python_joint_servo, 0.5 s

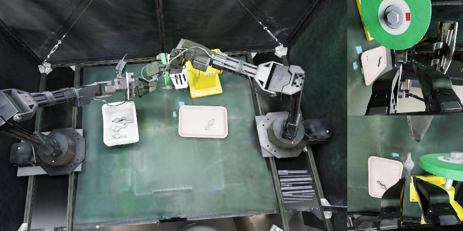R joints -28 19 -21 9 85 -36, 196 -35 185, -10 11 -99, 99 13 -8, 14. L joints 39 1 44 -129 46 54, 198 49 192, 10 -98 -18, 6 -17 98, 22. Camera -221 -6 1044, 32 -1 -95, -7 -100 -1
right.servo_j([-0.486, 0.333, -0.369, 0.152, 1.491, -0.621])
right.gripper.move(0.014)
left.servo_j([0.684, 0.016, 0.774, -2.254, 0.794, 0.950])
left.gripper.move(0.022)

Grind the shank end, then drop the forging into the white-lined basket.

right.servo_j([-0.489, 0.333, -0.383, 0.155, 1.494, -0.626])
right.gripper.move(0.000)
left.servo_j([0.671, 0.034, 0.776, -2.287, 0.839, 0.974])
left.gripper.move(0.023)
